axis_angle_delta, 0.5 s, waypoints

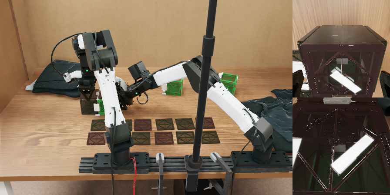R 362 309 45, 0 85 -53, 100 0 1, 91. L 360 404 96, 0 0 -100, 100 -2 0, 91. Camera -862 171 862, 84 -1 -54, -1 -100 0

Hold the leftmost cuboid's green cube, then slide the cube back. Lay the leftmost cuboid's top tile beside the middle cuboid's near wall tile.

right position: 0.0 -0.1 0.0; gripper: 6.8
left position: 0.0 0.0 -0.3; rotation: 0.00 0.81 0.59 0.1; gripper: 6.8
